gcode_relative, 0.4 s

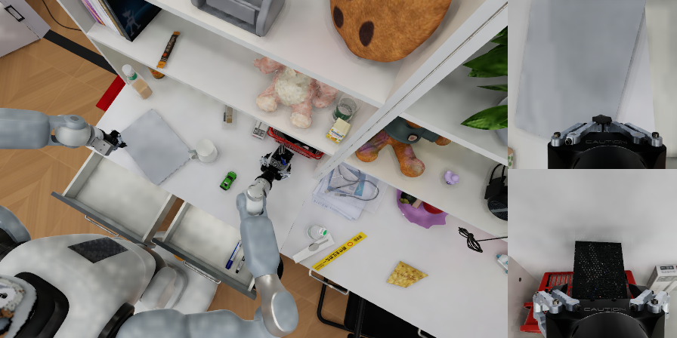R 650 -255 59, 82 -4 -57, 5 100 0, 92. L 378 341 75, 21 0 -98, -97 9 -21, 0. Camera 317 -306 1167, 21 11 -97, 49 -87 0

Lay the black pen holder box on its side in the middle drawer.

T1 G91 G1 X-0.8 Y0.0 Z-0.3 A0.1 B0.1 C-0.1 S31.1
